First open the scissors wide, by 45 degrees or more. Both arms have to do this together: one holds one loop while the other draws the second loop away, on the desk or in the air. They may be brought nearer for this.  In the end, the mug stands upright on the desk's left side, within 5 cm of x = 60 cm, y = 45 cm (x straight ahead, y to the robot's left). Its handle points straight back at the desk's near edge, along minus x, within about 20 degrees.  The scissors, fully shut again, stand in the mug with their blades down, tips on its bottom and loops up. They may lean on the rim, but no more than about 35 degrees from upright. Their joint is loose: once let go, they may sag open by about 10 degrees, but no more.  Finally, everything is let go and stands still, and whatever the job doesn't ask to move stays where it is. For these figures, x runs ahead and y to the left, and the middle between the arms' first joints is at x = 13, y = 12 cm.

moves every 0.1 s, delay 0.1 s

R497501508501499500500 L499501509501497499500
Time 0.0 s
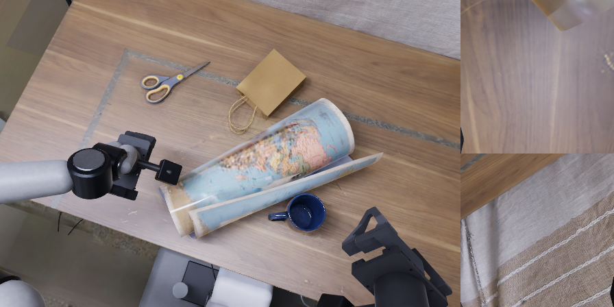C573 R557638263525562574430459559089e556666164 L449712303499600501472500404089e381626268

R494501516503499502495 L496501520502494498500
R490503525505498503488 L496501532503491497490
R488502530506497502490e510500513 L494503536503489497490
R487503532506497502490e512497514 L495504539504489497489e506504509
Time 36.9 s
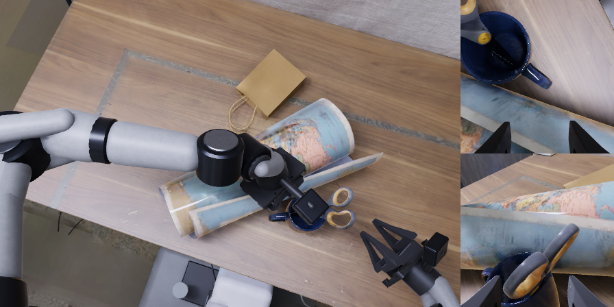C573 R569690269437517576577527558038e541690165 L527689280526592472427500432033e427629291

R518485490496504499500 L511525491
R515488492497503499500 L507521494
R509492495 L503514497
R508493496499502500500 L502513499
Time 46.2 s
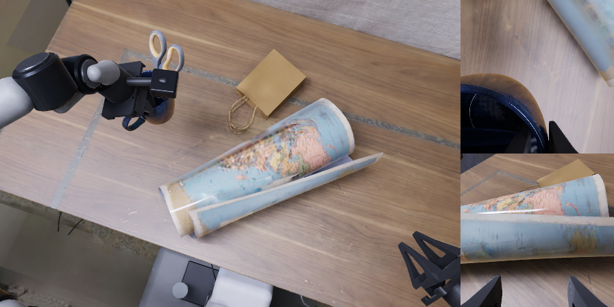C573 R581681264445525579583528549038e545686165 L460678327538592495493498400010e382615266

L466507523500489500490
L467508522500489501490
L469514520500489501490
L471519519500489501490
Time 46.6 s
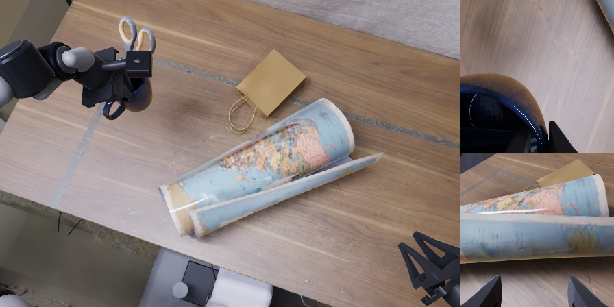C573 R581681264445525579583528549038e545686165 L450680335538592500507498400010e381615265

L472521517500490500490
L476527514500491500490
L479532512500491501490
L482533509500492501490
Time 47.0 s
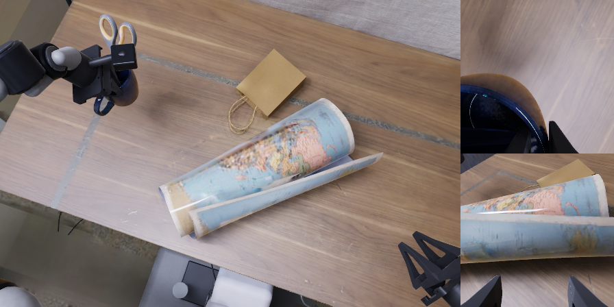C573 R581681264445525579583528549038e545686165 L441689341538592506519499402010e380618266

L485536506499494501490
L489539504499495500490
L490538503499495500490
L490539502499494501490
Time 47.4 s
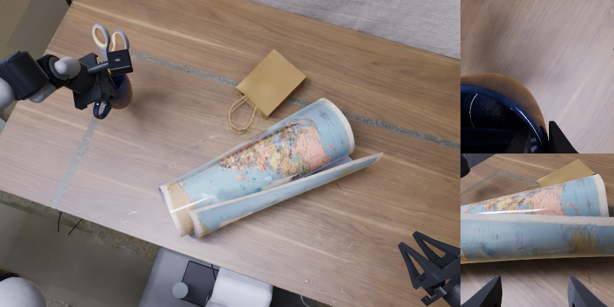C573 R580681264445525579583528549038e545686165 L437702343537592509526498403010e380623268

L490539504499495501490
L491536502499496500490
L493534500499497501490
L494532500
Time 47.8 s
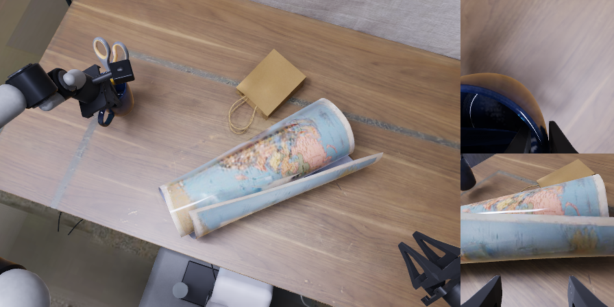C573 R580681264445525579583528549038e545686165 L435715345537592510532498405010e381630270

L496525499
L495520498
L494511500
L494506501
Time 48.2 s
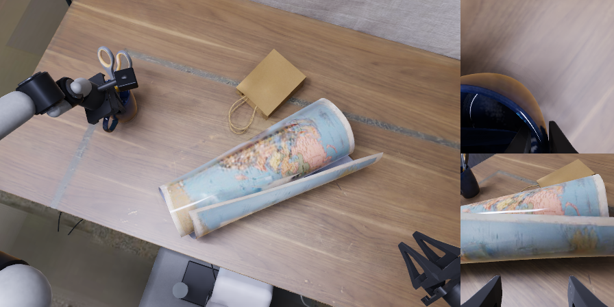C573 R580681264445525579583528549038e545686165 L435721345537592510532497405010e382633271

L494505500500499501520
L494505500500499501520
L494506499500499501517
L495505498
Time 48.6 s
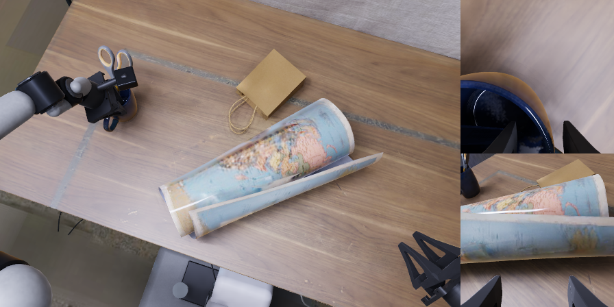C573 R580681264445525579583528549038e545686165 L435721345537592511532498405027e382633271

L496504498
L497502499
L499502499
L497496498
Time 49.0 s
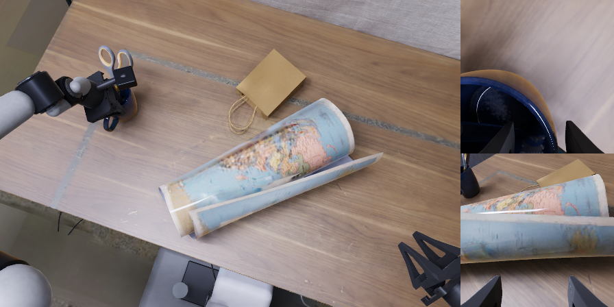C573 R580681264445525579583528549038e545686165 L435721346537592511532499405029e381632271

L495490498
L490477495
L487465494
L484451494
L480446492
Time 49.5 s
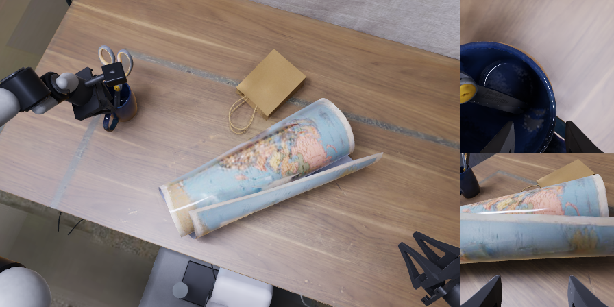C573 R581681264445525579583528549038e545686165 L429710344536592511532499405029e379625266

L480446492
L480448492
L490470494
L497488497
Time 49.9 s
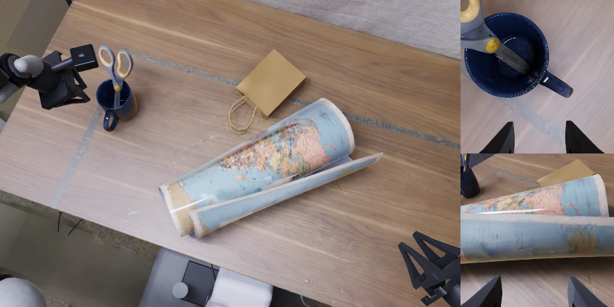C573 R581681264445525579583528549038e545686165 L421692342536593512533500405029e377615259

L503498497
L505501495
L505501496
L504501496
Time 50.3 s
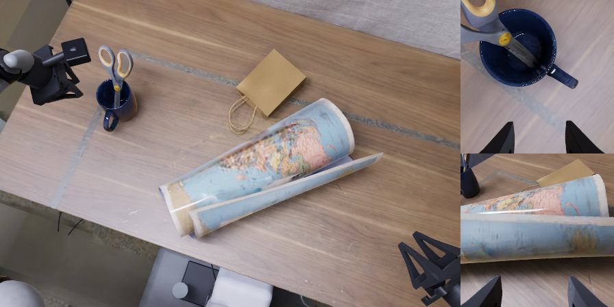C573 R581681264445525579583528549038e545686165 L420690343536592513533501406029e376613258

L502501497
L502501498
L501501499
hold
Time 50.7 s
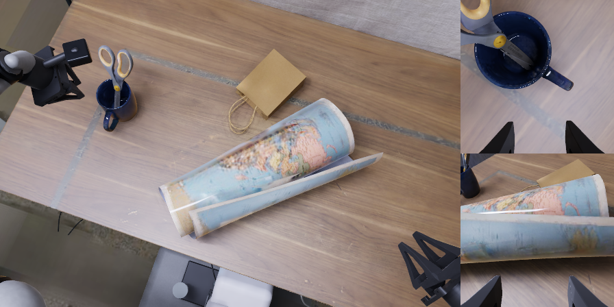C573 R581681264445525579583528549038e545686165 L421690342536592512533500406029e376613258

hold
hold
hold
hold
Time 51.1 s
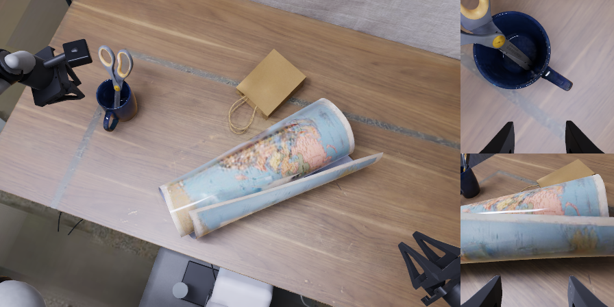C573 R581681264445525579583528549038e545686165 L421690342536592512533500406029e376613258

hold
hold
hold
hold
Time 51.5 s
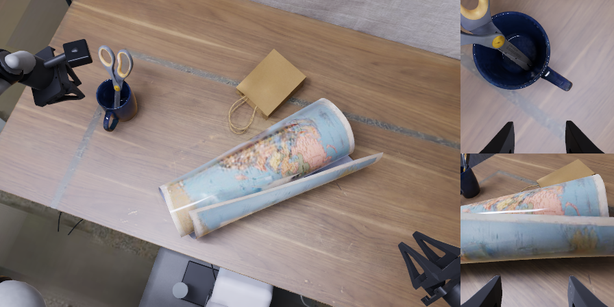C573 R581681264445525579583528549038e545686165 L421690342536592512533499406029e376613258

hold
hold
hold
hold
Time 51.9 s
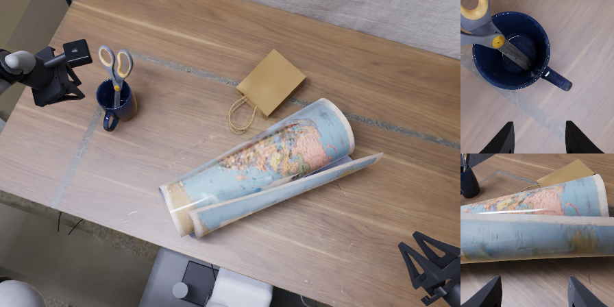C573 R581681264445525579583528549038e545686165 L421690342536592512533499406029e376613258

done
